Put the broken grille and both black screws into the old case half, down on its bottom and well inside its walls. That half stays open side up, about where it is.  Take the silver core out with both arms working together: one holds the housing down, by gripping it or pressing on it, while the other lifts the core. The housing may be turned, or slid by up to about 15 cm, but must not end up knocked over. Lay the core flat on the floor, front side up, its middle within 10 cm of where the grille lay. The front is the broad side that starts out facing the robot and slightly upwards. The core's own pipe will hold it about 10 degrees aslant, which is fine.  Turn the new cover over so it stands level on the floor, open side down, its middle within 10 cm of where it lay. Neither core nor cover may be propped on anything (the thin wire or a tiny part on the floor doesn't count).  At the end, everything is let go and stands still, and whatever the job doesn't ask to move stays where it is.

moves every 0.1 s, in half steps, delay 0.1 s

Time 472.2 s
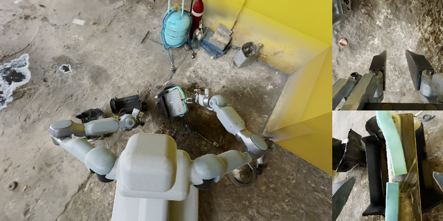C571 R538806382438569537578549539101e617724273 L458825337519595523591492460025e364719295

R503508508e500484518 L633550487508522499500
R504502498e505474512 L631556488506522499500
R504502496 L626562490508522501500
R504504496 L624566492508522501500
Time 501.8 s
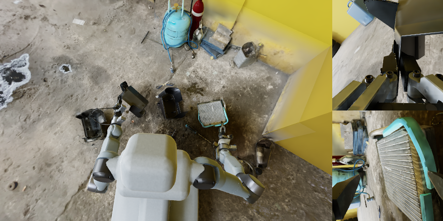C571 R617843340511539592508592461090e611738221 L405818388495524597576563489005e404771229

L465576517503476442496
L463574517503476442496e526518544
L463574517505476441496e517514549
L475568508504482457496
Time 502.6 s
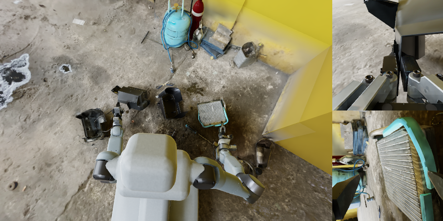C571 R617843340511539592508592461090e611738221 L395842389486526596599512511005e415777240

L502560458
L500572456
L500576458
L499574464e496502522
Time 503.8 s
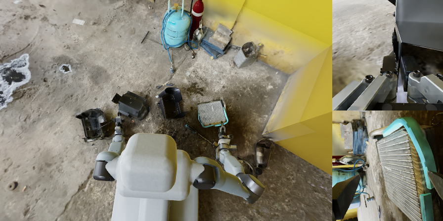C571 R617843340511539592508592461090e611738221 L393865377486525596599512511005e413777248

L504506496
L504506496
L502504496
L502504496
L502504498
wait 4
L502502498500500500531
L500502498500500500531
L498496502502500500524
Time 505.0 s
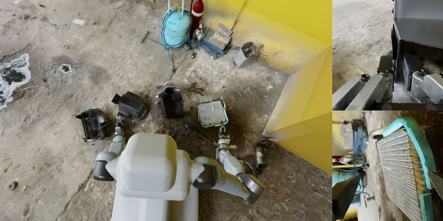C571 R617843340511539592508592461090e611738221 L394867376486527595599511511029e413777248

L497490506502500500507
L497492506
L496492504
L496496500
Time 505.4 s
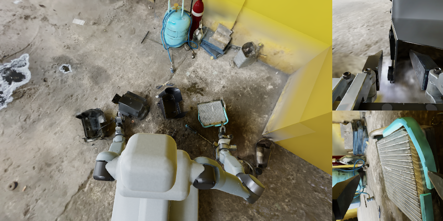C571 R617843340511539592508592461090e611738221 L394867377486526596599511511035e413777247

L496498500
L503492470
L509484441
L511468423
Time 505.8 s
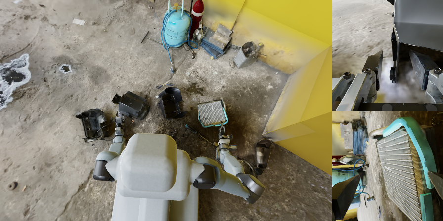C571 R617843340511539592508592461090e611738221 L394865371486526596599511511035e412776240

L513448424
L509436451
L508436473e468470439
L503456494e473482472
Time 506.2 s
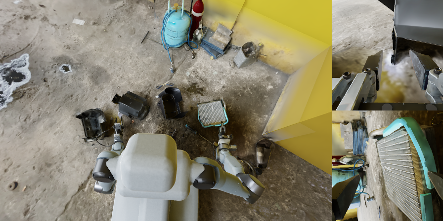C571 R617843340511539592508592461090e611738221 L395855360485526595599511512035e410772225

L510484499
L508500499
hold
hold
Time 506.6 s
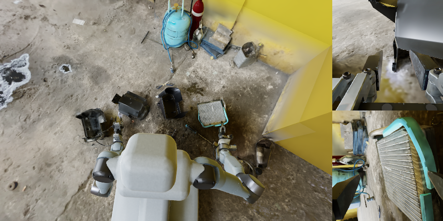C571 R617843340511539592508592461090e611738221 L396852360486526596599511511035e407770223

hold
hold
hold
hold
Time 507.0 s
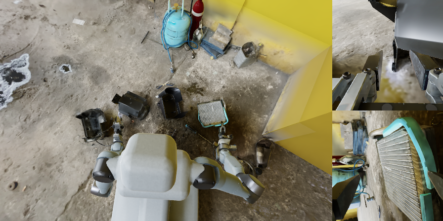C571 R617843340511539592508592461090e611738221 L396852360486526596599511511035e407770222

hold
hold
hold
hold
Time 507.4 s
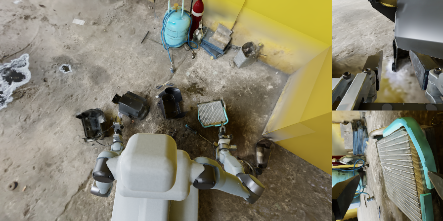C571 R617843340511539592508592461090e611738221 L396852360486526596599511511035e407770222

hold
hold
hold
hold
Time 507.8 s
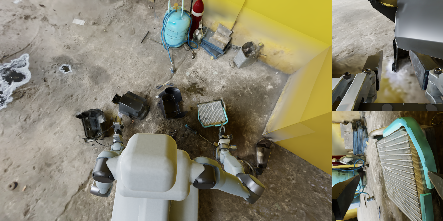C571 R617843340511539592508592461090e611738221 L396852360486526596599511511035e407770222

done
